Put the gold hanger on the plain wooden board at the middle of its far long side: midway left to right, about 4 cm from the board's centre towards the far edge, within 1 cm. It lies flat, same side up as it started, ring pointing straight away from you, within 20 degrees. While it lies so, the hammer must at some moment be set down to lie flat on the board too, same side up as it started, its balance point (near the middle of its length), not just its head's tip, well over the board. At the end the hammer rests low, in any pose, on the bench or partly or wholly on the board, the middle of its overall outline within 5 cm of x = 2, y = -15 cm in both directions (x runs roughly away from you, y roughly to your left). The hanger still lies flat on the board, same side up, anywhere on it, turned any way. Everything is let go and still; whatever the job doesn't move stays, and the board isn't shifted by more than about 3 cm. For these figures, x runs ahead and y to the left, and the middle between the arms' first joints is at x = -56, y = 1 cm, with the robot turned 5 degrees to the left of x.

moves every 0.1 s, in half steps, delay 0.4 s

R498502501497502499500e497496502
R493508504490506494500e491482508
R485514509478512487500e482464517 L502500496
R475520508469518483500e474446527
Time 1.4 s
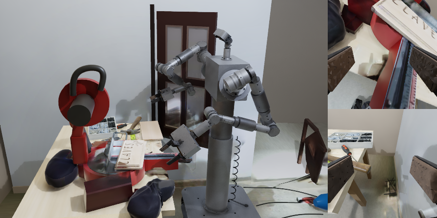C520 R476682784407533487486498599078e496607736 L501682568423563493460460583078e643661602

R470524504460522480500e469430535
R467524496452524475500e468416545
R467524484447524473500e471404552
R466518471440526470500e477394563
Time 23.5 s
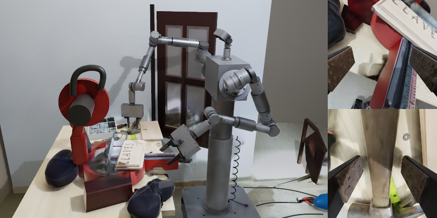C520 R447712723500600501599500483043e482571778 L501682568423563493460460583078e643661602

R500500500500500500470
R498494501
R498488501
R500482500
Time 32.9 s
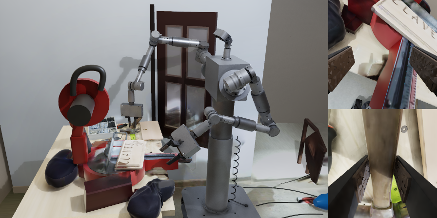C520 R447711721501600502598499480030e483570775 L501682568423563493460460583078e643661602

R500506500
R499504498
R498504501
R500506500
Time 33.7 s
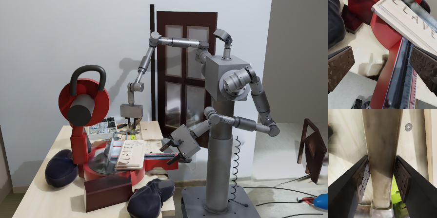C520 R446713721501600501598499480030e482572775 L501682568423563493460460583078e643661602

hold
hold
R500500500500500500522
R500500500500500500522
R500500500500500500516
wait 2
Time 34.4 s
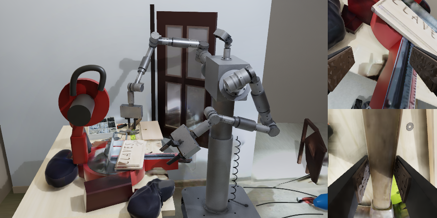C520 R446713721501600501598499480033e482572774 L501682568423563493460460583078e643661602

hold
R500488500
R500476500
R500472500
R500472500
R500470500
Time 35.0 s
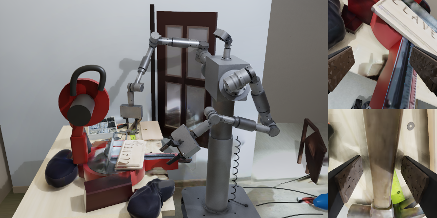C520 R446712721501600501598500480052e483571775 L501682568423563493460460583078e643661602

R497470499
R497472499
R500472500
R500480500
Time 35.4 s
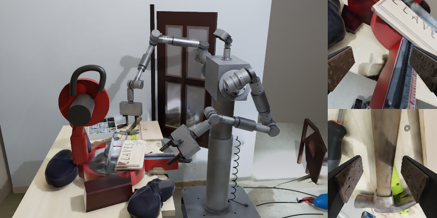C520 R445707721500600501598500480052e483568776 L501682568423563493460460583078e643661602

R500492500
hold
hold
hold
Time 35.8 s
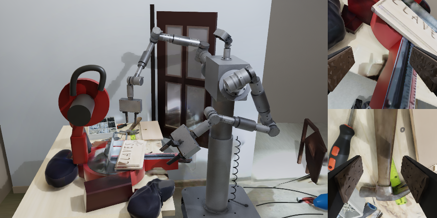C520 R445701721500600501598500480052e484564777 L501682568423563493460460583078e643661602

hold
hold
hold
hold
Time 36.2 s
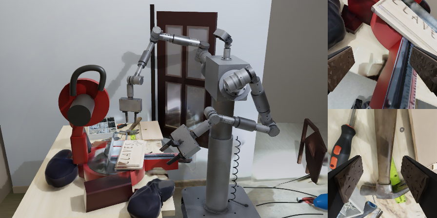C520 R445701721500600501598500480052e484564777 L501682568423563493460460583078e643661602

hold
hold
hold
hold
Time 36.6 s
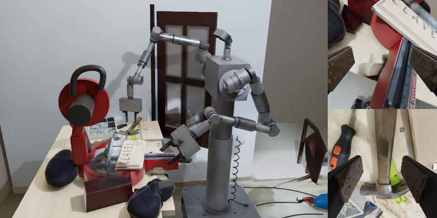C520 R445701721500600501598500480052e484564777 L501682568423563493460460583078e643661602

hold
hold
hold
hold
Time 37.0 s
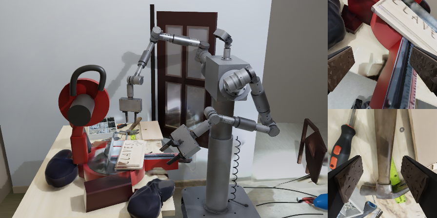C520 R445701721500600501598500480052e484564777 L501682568423563493460460583078e643661602

done
